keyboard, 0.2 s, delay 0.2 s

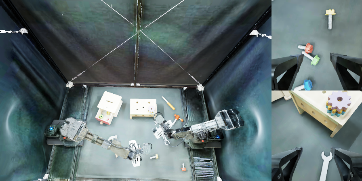R 174 1116 257, -40 80 44, 77 3 64, 64. L 47 1108 75, 40 91 8, 20 -1 -98, 43. Camera 1242, 2 90 44, 100 -2 0

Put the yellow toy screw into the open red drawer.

L> d1 f5 s3 q1 j1 x1
